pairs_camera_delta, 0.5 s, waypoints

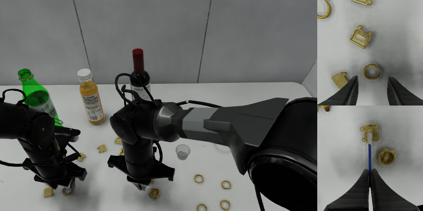R -36 184 543, 2 73 68, 97 16 -20, 1. L -231 191 560, 0 73 68, 98 14 -14, 34. Camera 561, 0 -72 -69

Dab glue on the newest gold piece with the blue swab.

R: position x=+7 y=-10 z=-1 rotation rx=+0.1 ry=+0.0 rz=-0.1 grip=-1 | L: position x=+0 y=+0 z=+0 rotation rx=+0.0 ry=-0.1 rz=+0.1 grip=+1
